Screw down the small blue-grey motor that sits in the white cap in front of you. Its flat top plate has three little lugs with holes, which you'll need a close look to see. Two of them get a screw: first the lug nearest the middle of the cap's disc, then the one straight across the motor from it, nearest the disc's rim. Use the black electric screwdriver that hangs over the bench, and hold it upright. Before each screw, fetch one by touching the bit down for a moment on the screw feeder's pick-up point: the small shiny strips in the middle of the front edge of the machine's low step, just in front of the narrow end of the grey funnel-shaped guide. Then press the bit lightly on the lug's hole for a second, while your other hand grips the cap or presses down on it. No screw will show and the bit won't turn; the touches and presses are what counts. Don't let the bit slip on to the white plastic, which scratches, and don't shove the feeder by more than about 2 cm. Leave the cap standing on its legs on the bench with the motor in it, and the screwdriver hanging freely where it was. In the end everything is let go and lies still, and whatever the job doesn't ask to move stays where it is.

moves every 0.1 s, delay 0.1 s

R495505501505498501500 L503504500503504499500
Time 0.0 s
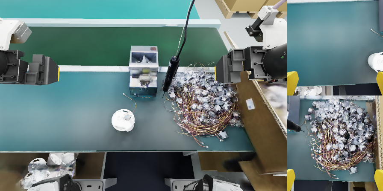C559 R558566309499587550600498507094 L434567304501592540600500497094

R491510502509496503500 L507509499506508498500
R484513501515494505495 L513512498510514496490
R478513500519491506495 L517510496514518495490
R474515499520489507494 L519510496517521494489
R472518499520488508500 L521511496517523493493
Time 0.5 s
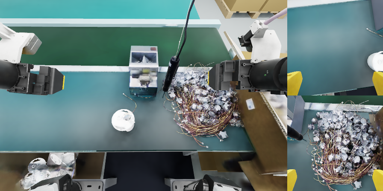C559 R555572311495576564599498510089 L436574303509588547599498486083

R470519500519487508495 L523511496517524493491
R469519500519487508500 L524510497517525493494
R469519500519487508495 L524510497518525493491
R470520499519487509500 L524509497518525493493
R470520499518487509500 L524509496519525493491
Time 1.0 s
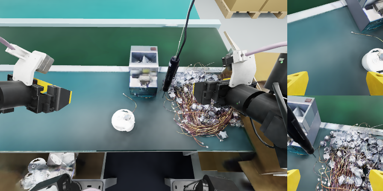C559 R546580312481552583597499523081 L441583301529578556592494460068

R470520499518487509500 L525507496520525493494
R470520499518487509494 L524507496520525492491
R471522498517487508494 L524506496520525492493
R472523498516487508494 L523506497521524493491
R473523499516488508500 L523507497521524493494
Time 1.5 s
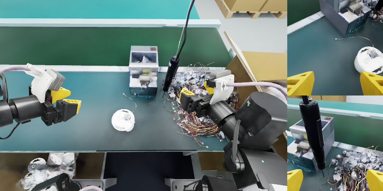C559 R537587312466520592593496536074 L448592299551564558577497436053

R474529503511489507500 L522509497520524492491
R476537506505491506500 L521509497520524492493
R481536509499494504500 L520508498521523492491
R485532509496497503500 L519507498522523492493
R492517506497499502500 L519508499521521492492
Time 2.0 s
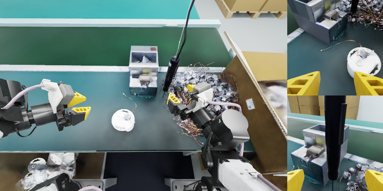C559 R527599315453502588588495547071 L454601298573547549554504416037

R497508503 L520510500521520493495
L522512502517514495500
R499498500 L521513503513508496500
L520512500505504494500
L517510497497501492500
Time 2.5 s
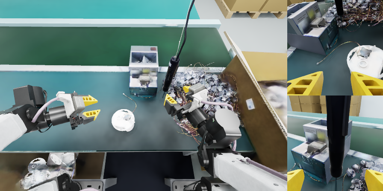C559 R527601316453503588588497547071 L459610300581538545540522411032

L515507497495501493500
L511504497495501493500
L509504499496501495500
L508505499497501496500
L508506499497501496500
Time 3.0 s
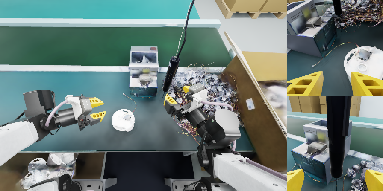C559 R527601316454503588588497547071 L463614300582535545540520411032

L507506499497501497500
L507507499497500497500
L507505500498501497500
L505503498497501497500
L504501498497501497500
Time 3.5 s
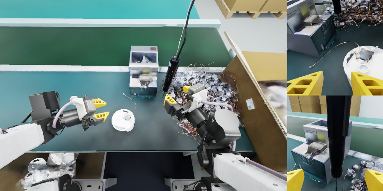C559 R527601316454503588588497547071 L465617301583535545540519411032

L503499498
L503499498
L503499498
L503498498
L503498498
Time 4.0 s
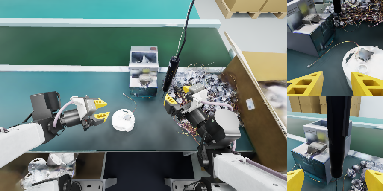C559 R527601316454503588588497547071 L465617301583535544541517410032

L502498498
L502498498
L501498499
L501498499
hold
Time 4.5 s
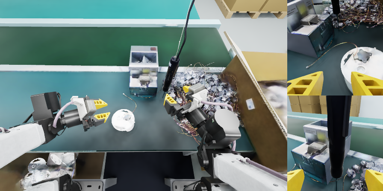C559 R527601316454503589588497547071 L466617300583534543540516410032

hold
hold
R497500506 L502505501
R495500512 L504510501
R490501525 L506516500
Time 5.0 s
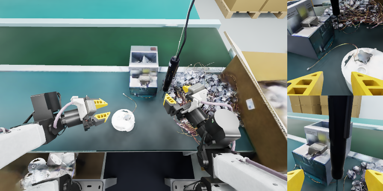C559 R525601316453503588588497548071 L466617301584532544539520410032

R487497536 L506518499496499500500
R490492534 L503515499496498500500
R493494530501503500492 L500510500496497501500
R493494527501503500492 L498506501496497501500
R495494523 L498504503498498501500
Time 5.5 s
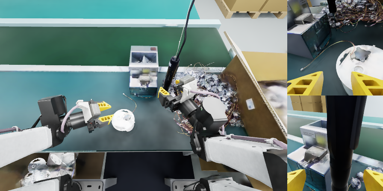C559 R521602325452505588588497548066 L468621300585532543539518410032

R496494521502502501490 L498504503
R496495520502502501490 L498504503
R496495517501501500495 L498503502
R499495512 L499502502
R500495510
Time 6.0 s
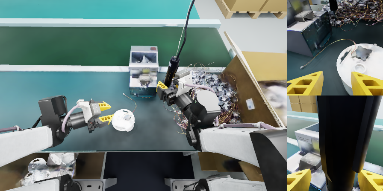C559 R519602330453504588588497547054 L468622300584533543540517410032

R500496508 L499503501
R500496508 L500506500
R500497508 L500508500
R500498507 L500509498
R501500504 L500508498
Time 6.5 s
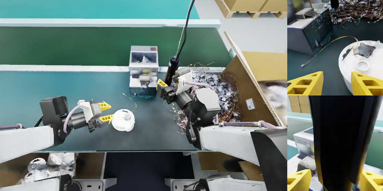C559 R519600332453503588588496547054 L468624301584533544540518410032

R501501502 L500509497
L500513497
L500513496497499501500
L499513496495498502500
L499513496495498502500
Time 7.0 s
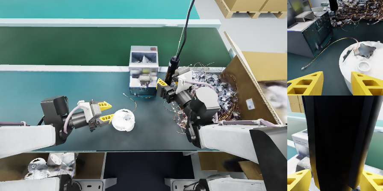C559 R519600332453503588588496547054 L468624301585530543539520410032

L499513496496498502500
L499512496496498502500
L499513496495498502500
L499513496495498502500
L499513496495497502500
L499513496495498502500
L499513496495498502500
L499513496495498503500
L499512496496498502500
L499512497496498503500
L499513496495498502500
R499500500500500500460 L499512497496498503500
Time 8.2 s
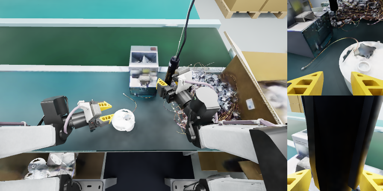C559 R519600332453503588588496547054 L468624301585530543539520410032

R499500500500500500460 L499512497496498503500
R500500500500500500468 L499512497496498503500
R500500500500500500474 L499512497496498503500
R500500500500500500474 L499512497496498503500
R500500499500500500474 L499512497496498503500
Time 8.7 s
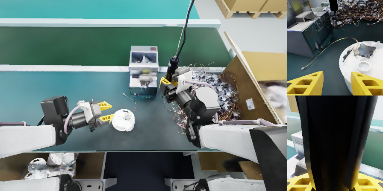C559 R519600333454503589588496547026 L468624301585530543539520410032

R500500500 L499512497496498503500
L499512497496498503500
R499492499 L499512497496498503500
R497484498501501501490 L499512497496498503500
R494461495503502501490 L498512497496498503500
R490439493506504501490 L499512497496498503500
R490419493510505502490 L499512497496498503500
R491408495513506503490 L499512497496498503500
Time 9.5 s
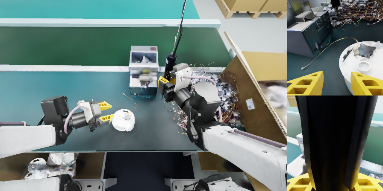C559 R516595331454510588589498546026 L468624301585530543539520410032

R481419501513507504490 L499512497496498503500
R469433507513506504490 L499512497496498503500
R468461510510505504490 L499512497496498503500
R477484512506505502490 L499512497496498503500
R486498512503505501490 L499512497496498503500
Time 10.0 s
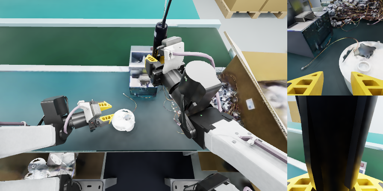C559 R503571332456498590590495544026 L468624301585530543539520410032

R488500510502504501490 L499512497496498503500
R488499507502503501490 L499512497496498503500
R491498504 L499512497496498503500
R494499503501501500490 L499512497496498503500
R496500503500501500490 L499512497496498503500
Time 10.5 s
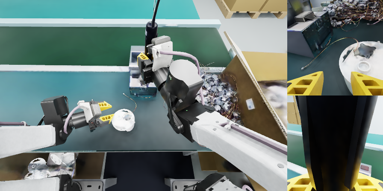C559 R499573335459497591591495541026 L468624301585530543539520410032

R495501502 L499512497496498503500
R493502502500500500490 L499512497496498503500
R493504502499500499490 L499512497496498503500
R494502501 L499512497496498503500
R496499500 L499512497496498503500
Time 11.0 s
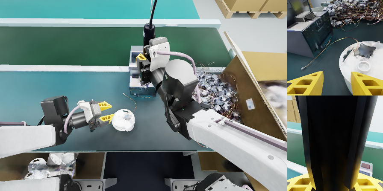C559 R498576337460499592592495540026 L468624301585530543539520410032

R496498500 L499512497496498503500
R496498500 L499512497496498503500
R496498499 L499512497496498503500
R497498499 L499512497496498503500
R497498499 L499512497496498503500
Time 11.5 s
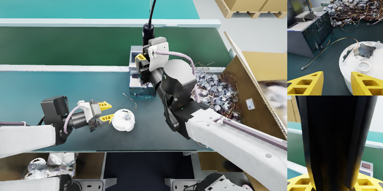C559 R497576337460499592592495540026 L468624301585530543539520410032

R498498500 L499512497496498503500
R499498500 L499512497496498503500
L499512497496498503500
L499512497496498503500
L499512497496498503500
L498512497496498503500
L499512497496498503500
R499502497499500499490 L499512497496498503500
R498505495498499499490 L499512497496498503500
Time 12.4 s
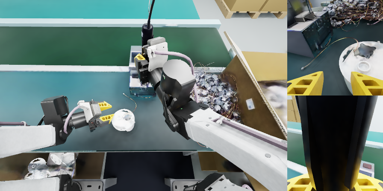C559 R497576337460499592592495540026 L468624301585530543539519410032

R498505495 L499512497496498503500
R499504495 L499512497496498503500
R500503496 L499512497496498503500
R501503496 L499512497496498503500
R501503497 L499512497496498503500
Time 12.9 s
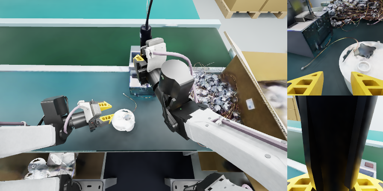C559 R496576336459500591591495541026 L468624301585530543539519410032

R502506496498500499490 L499512497496498503500
R502509496498500498490 L499512497496498503500
R502508496 L499512497496498503500
R502511496497500498490 L498512497496498503500
R502514496496500498490 L499512497496498503500
R502513496497500498490 L499512497497498503500
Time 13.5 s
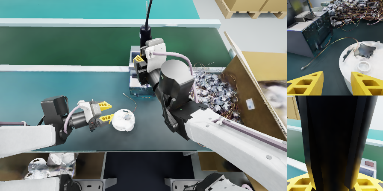C559 R496577336459502591591495541026 L468624301585530543539519410032

R502511496 L499512497497498503500
R502510496 L499512496496498503500
R502510496 L499513496496498503500
R502510496 L499512497496498503500
R502510496 L499512497496498503500
R502509497 L499512497496498503500
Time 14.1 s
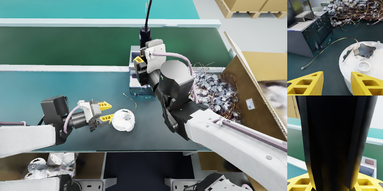C559 R496578336459503591591495541026 L468624301585530543539519410032

R502506498 L499512497496498503500
R501504499 L499512497497498503500
R501504499 L499512497497498503500
R501504499 L499512496496498503500
R501504500 L499512496496498503500
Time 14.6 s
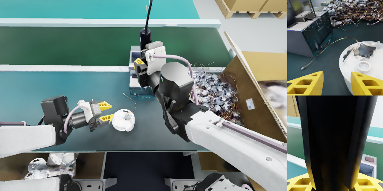C559 R496579335459504591591494541026 L468624301585530543539519410032

R501503500 L499512497496498503500
R500503500 L499512497496498503500
R500503500 L499512497496498503500
R500503500 L498512497496498503500
R501503500 L499512497497498503500
R500503500 L499512497497498503500
R500503500 L499512496496498503500
R500503500 L499513496496498503500
R501478500505500503490 L499512497496498503500
R501454500512500507490 L499512497496498503500
R501455500512500507490 L499512497497498503500
R501457500511500507490 L499512497497498503500
R500461500509500506490 L499512496496498503500
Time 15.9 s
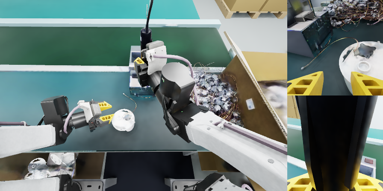C559 R496577335459502591591494541026 L468624301585530543539519410032

R500464501509500506490 L499512496496498503500
R500464501509500506490 L499512497496498503500
R500465501509500506490 L499512497497498503500
R500468501507500505490 L499512497497498503500
R500473502506500504490 L499512496496498503500
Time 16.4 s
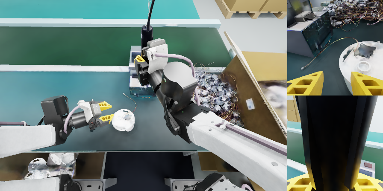C559 R496574334459498591591495541026 L468624301585530543539519410032

R493478495505498504490 L499513496496498503500
R486486488503495503490 L499512496496498503500
R476495478502492502490 L499512497496498503500
R471500471501489501490 L499512497497498503500
R479505477499492500490 L499512497497498503500
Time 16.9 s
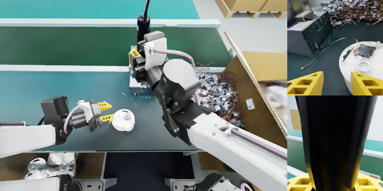C559 R490565329454488588589496546026 L468624301585530543539519410032

R482514474498492499490 L499512496496498503500
R480523470496491497490 L499512496496498503500
R479527470495490497490 L499512497496498503500
R479533468495490495490 L499512497497498503500
R480538466494489494490 L499512497497498503500
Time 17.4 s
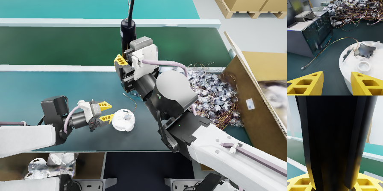C559 R483562318444485582583497556026 L468624301585530543539519410032

R482538469494490494490 L499512496496498503500
R485539471494491494490 L499512496496498503500
R488540473494491493490 L499512497496498503500
R490541475494492493490 L499512497497498503500
R493541479494494492490 L499512497497498503500
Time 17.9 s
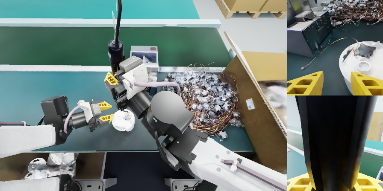C559 R477567307436486576577497564026 L468624301585530543539519410032

R495541483494495492490 L499512496496498503500
R498540486494496492490 L499512496496498503500
R499538489494497492490 L499512496496498503500
R499537490494497492490 L499512497497498503500
R499537491494497492490 L499512497497498503500
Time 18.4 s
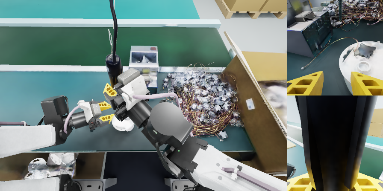C559 R476571303433489573574496567026 L468624301585530543539519410032

R499538492494497492490 L499512496496498503500
R498539492493497491490 L499512496496498503500
R498538492494497491490 L499512497496498503500
R498536492494497492490 L499512497497498503500
R498535493494497492490 L499512497497498503500
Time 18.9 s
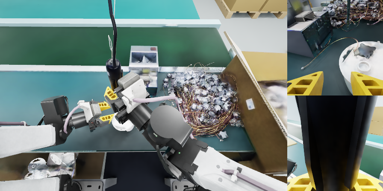C559 R476573301432491573573496568026 L468624301585530543539519410032

R498533494494497493490 L499512496496498503500
R498532494495498493490 L499512496496498503500
R498532494495498493490 L499512497496498503500
R498532494495498493490 L499512497497498503500
R499527496495498494490 L498512497497498503500
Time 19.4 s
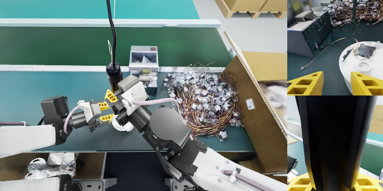C559 R476576301432493573573496568026 L468624301585530543539519410032

R498519498497498495490 L499512496496498503500
R498511498498498497490 L499512496496498503500
R498506499 L499512497497498503500
R499503499 L499512497497498503500
R499502499 L499512496496498503500
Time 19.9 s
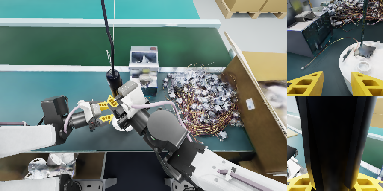C559 R476582300430498572572495570026 L468624301585530543539519410032

L499512496496498503500
L499512497496498503500
L499512497497498503500
L499512497497498503500
R500505501499501498490 L499512496496498503500
R499510500498500497490 L499512496496498503500
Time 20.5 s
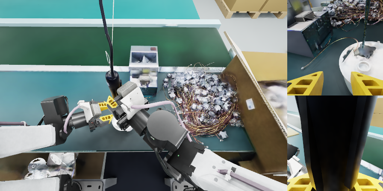C559 R476582300430499571571495570026 L468624301585530543539519410032

R498509500498500497490 L499512497496498503500
R499505500 L499512497497498503500
L499512497497498503500
L499512496496498503500
L499512496496498503500
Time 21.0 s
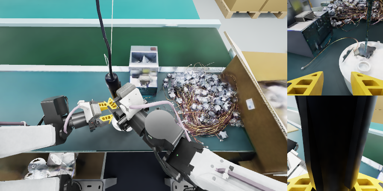C559 R475585300430503571571495570026 L468624301585530543539519410032

L499512496496498503500
L499512497497498503500
L499512497497498503500
L499512496496498503500
R500502499 L499512496496498503500
R500505499499500499490 L499512497496498503500
R501507499 L499512497497498503500
R502508499499500498490 L499512497497498503500
R502510499498500497490 L499512496496498503500
R502510499498500497490 L499513496496498503500
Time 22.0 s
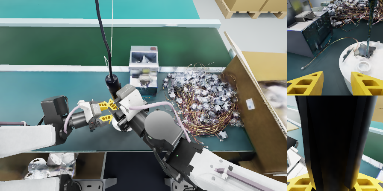C559 R475586299430504571571494571026 L468624301585530543539519410032

R501508499 L499512497496498503500
R501508499 L499512497496498503500
R501508499 L499512497497498503500
R501508499 L499512497497498503500
R501508499 L499512496496498503500
R501508499 L499512496496498503500
R501507499 L499512496496498503500
R501506499 L499512497497498503500
R501505499 L499512497497498503500
R501505500 L499512496496498503500
R501505500 L499512496496498503500
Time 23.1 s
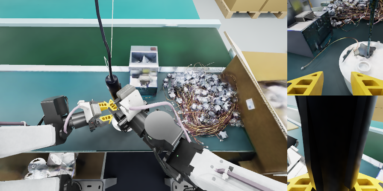C559 R476586299430504571571494571026 L468624301585530543539519410032

R501505500 L499512497496498503500
R501505500 L499512497497498503500
R501505500 L499512497497498503500
R501505500 L499512496496498503500
R501504500 L499512496496498503500
R501504500 L499512497496498503500
R501504500 L499512497497498503500
R501504500 L499512497497498503500
R501504500 L499512496496498503500
R501504500 L499512496496498503500
R500504500 L499512497496498503500
R499479501504501506490 L499512497497498503500
R498454502509501512490 L499512497497498503500
R499457502508501511490 L499512496496498503500
R499459502508501510490 L499513496496498503500
R499459502508501510490 L499512496496498503500
R499459502508500510490 L499512497496498503500
R499459502508501510490 L499512497497498503500
R499460502508501510490 L499512497497498503500
R499461502507501510490 L499512496496498503500
R499465502506501509490 L499512496496498503500
R502468509505502508490 L499512496496498503500
R506474514504504506490 L499512497497498503500
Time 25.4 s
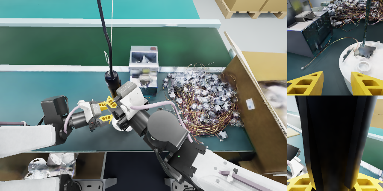C559 R476580299429497571571494570026 L468624301585530543539519410032

R512481524502508504490 L499512497497498503500
R517485533501510503490 L499512496496498503500
R520488540500512502490 L499513496496498503500
R521494543499513500490 L499512497496498503500
R515501532498509499490 L499512497496498503500
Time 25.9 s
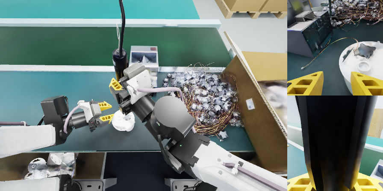C559 R481570311439489579579495561026 L468624301585530543539519410032

R516504532497509499490 L499512497497498503500
R519506536497510499490 L498512497497498503500
R517506533496509499490 L499512496496498503500
R518508531496509498490 L499512496496498503500
R518508529496508499490 L499512497497498503500
